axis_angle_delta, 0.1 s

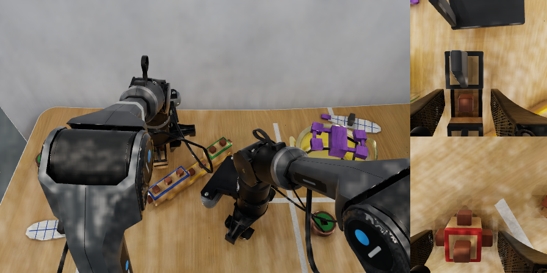R 216 -46 18, 0 -1 -100, 84 -55 0, 69. L 377 152 50, 19 3 -98, 15 -99 0, 49. Camera -51 43 661, 60 0 -80, 0 -100 0

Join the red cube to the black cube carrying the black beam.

right position: 0.1 0.1 0.1; rotation: 0.73 -0.20 -0.66 0.8; gripper: 7.0
left position: 0.0 0.0 0.0; rotation: 0.24 -0.93 0.28 0.1; gripper: 5.0
